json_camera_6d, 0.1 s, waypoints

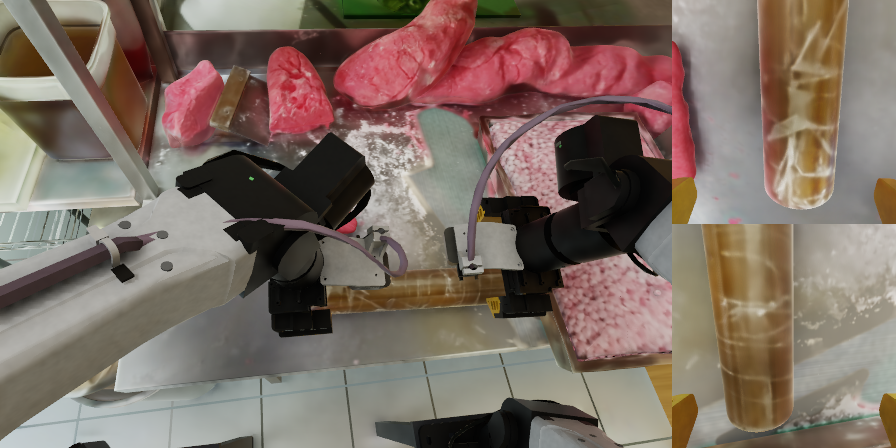R 208 52 505, -23 29 93, -6 -96 28, 94. L -33 70 482, 11 32 94, 7 94 -33, 88. Camera 561, 5 -46 -89
{"right": {"position": [0.208, 0.052, 0.505], "rotation": [-0.971, -0.010, -0.237, -0.060, -0.957, 0.283], "gripper": 0.094}, "left": {"position": [-0.033, 0.070, 0.482], "rotation": [0.992, -0.103, -0.076, 0.073, 0.942, -0.327], "gripper": 0.088}}

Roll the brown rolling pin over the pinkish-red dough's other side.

{"right": {"position": [0.206, 0.074, 0.547], "rotation": [-0.970, -0.020, -0.242, -0.061, -0.944, 0.325], "gripper": 0.094}, "left": {"position": [-0.034, 0.092, 0.525], "rotation": [0.993, -0.103, -0.063, 0.076, 0.941, -0.330], "gripper": 0.090}}
